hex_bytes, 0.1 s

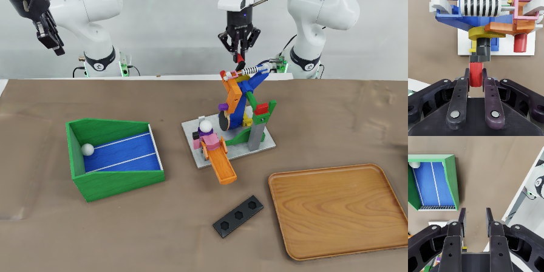R -366 556 673, 13 99 4, -32 0 95, 29. L 127 687 795, 8 96 -26, -95 -1 -32, 21. Camera 896, 2 82 58, 100 -2 0

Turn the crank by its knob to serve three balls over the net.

800800800800800800ACC7E97FC84F81B7F67FBFFD
